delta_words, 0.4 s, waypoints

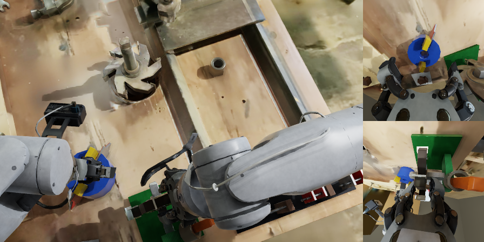R -26 659 62, -36 93 0, 33 13 -93, 35. L -205 698 127, 1 99 15, 100 0 -6, 119. Camera 798, 0 95 32, 100 0 0

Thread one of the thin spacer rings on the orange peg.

R right 15 up 47 away 12 tipaway 2 ccw 2 tipleft 1 open 1 L up 1 tipaway 0 open 1
